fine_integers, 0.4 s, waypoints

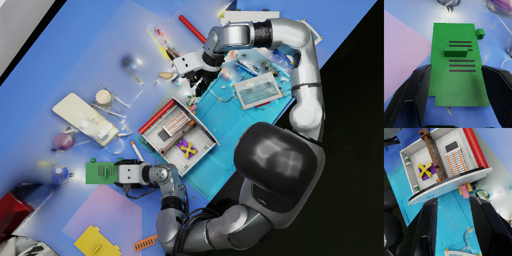R 280 -94 184, 4 59 -80, 77 -53 -36, 29. L 355 208 28, 75 43 -49, 53 -84 8, 49. Camera 130 154 1206, 10 -15 -98, -84 -55 0
28027,-9413,18357,-23164,-10735,-4000,2936,35480,20768,2837,-24234,-7652,-14488,4889

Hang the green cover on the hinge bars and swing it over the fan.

28321,-9125,18751,-23052,-10867,-4253,2962,36573,21293,2447,-24032,-7699,-14693,5008
